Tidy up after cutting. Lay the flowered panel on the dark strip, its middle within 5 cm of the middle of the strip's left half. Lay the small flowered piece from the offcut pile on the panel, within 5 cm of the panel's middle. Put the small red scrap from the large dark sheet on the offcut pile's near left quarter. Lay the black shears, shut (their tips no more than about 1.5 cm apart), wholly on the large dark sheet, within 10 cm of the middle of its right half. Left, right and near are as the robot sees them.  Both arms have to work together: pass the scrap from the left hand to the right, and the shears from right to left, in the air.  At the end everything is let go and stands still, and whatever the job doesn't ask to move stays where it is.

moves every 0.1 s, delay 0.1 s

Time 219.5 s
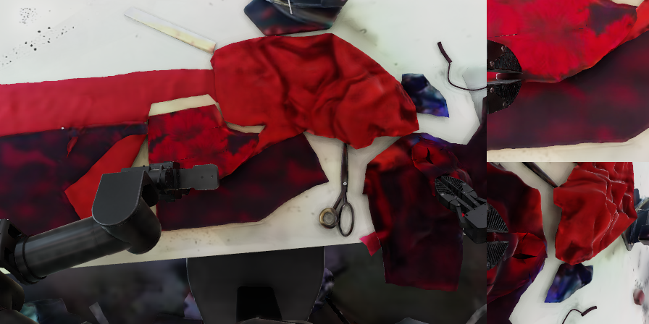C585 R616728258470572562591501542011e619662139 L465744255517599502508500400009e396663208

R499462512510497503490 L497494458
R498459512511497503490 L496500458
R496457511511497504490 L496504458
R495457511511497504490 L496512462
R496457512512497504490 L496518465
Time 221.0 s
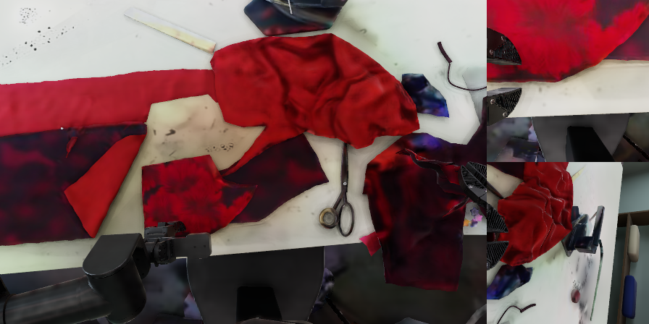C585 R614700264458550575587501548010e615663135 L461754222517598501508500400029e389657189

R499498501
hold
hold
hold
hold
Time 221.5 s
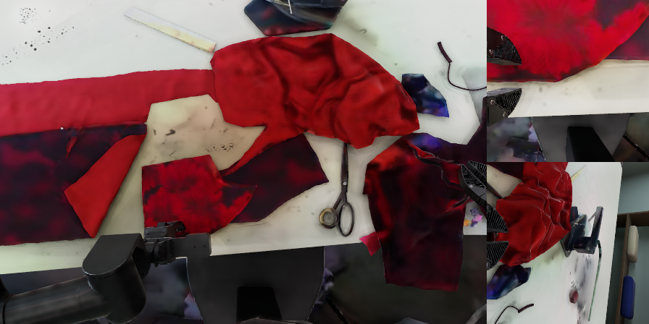C585 R614699265458550575587500549010e615663136 L461754222517599501508500400029e389657189

hold
hold
hold
hold
R493500501 L494496500
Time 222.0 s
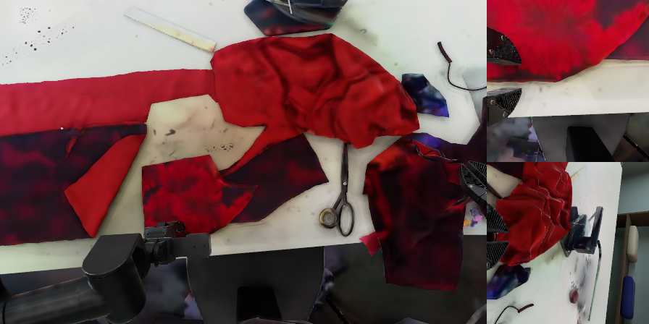C585 R614699265458550575587500549010e615663136 L461754222517599501508500400029e389655189

R486499502501499500490 L488491500500502500500
R468500503501498501490 L476480501500504500500
R455501504501498501490 L468473500500506500500
R440500505501497502490 L457471511503501499500
R435499506502496502490 L453473517503496497500
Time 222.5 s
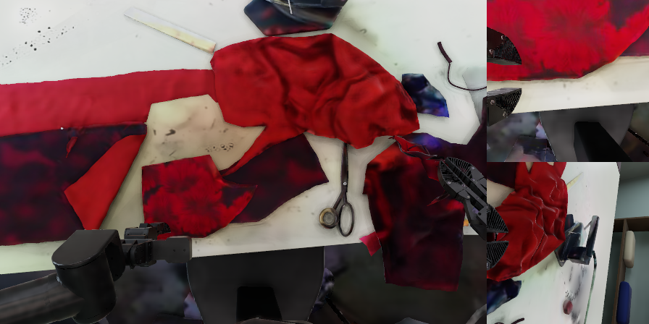C585 R600699267456548575586500551010e614665136 L451746222519598500503499400029e384635191

R431499506502495502490 L446482534505485495500
R430500505502495502490 L448491544506476491500
R428500503501494501490 L447496549506472490500
R428501501500493501490 L448498549506471489500
R429502498500491500491 L450498549507470489500
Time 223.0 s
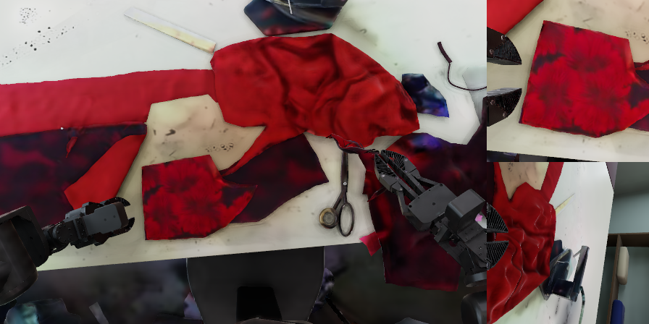C585 R566699270450546573582500557010e614671142 L429739241532593517537504407029e386607192

R429503495500489500491 L450499548506471489500
R429504492500488500491 L451500548505473491500
R429506491499487499491e510520551 L451501548504474492500
R429506490499487499491e502523557 L452504547501478496500
R430506491499487499491 L450507547498482500500
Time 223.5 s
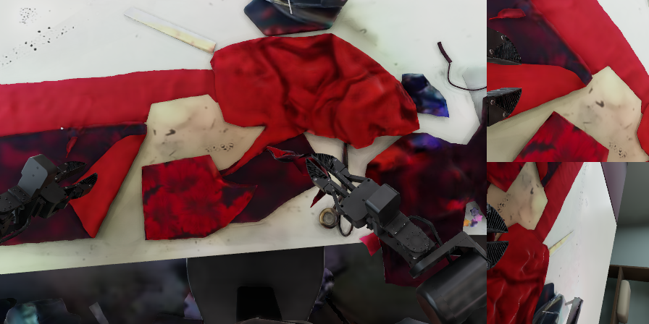C585 R532701268438547562571499571010e618680162 L404739265533585541578500437029e384615190

R431506491499487499491 L457512542497487502505
R430505492500487499491 L462518537496490503505
R430505491500487499491 L481518521497495502500
R430506490499487499491 L495513511
R430505491499487498491 L501508502
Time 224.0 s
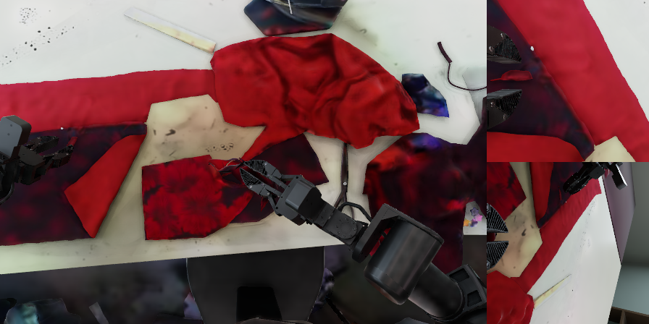C585 R498705264427550546553500585010e606693188 L387747281522589541588500452034e383632193

R431506492499488498491 L501504500
R438505493500489499491
R446506492499490499491
R463504495499493499491
R477502497500496499491
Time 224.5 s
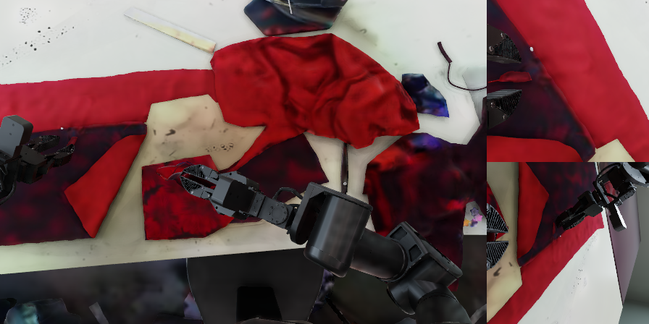C585 R468708260420552531536501593010e587697207 L387748281522589541588500452034e383634193

R490503499
R496502499e500498507
Re502498506
R501501502
hold
